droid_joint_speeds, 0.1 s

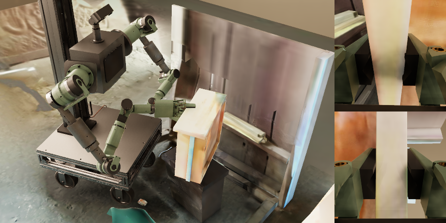R joints 127 -89 -135 -117 -29 69 -39, 472 -15 702, 91 40 -4, 4 -1 100, 21. L joints 59 84 -1 -91 42 93 -106, 492 152 474, 96 -4 -28, -5 -100 0, 20. Camera 858 -1476 1714, -28 78 -56, 94 34 0

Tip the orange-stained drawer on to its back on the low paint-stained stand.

[-0.08, 0.02, -0.12, 0.11, -0.20, -0.14, 0.14, 1.00, 0.04, 0.02, 0.06, 0.20, 0.08, -0.06, -0.19, 1.00]
